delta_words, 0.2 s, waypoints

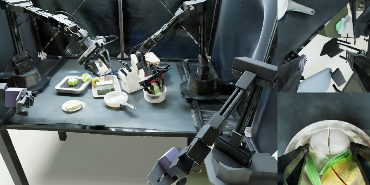R 96 567 931, 43 84 -32, -59 0 -80, 59. L -144 391 830, 62 72 -30, 65 -69 -31, 59. Camera 598, 0 51 86, 100 0 0

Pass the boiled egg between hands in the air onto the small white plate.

R right 0 tipaway 0 close 5 L right 0 tipaway 0 open 1
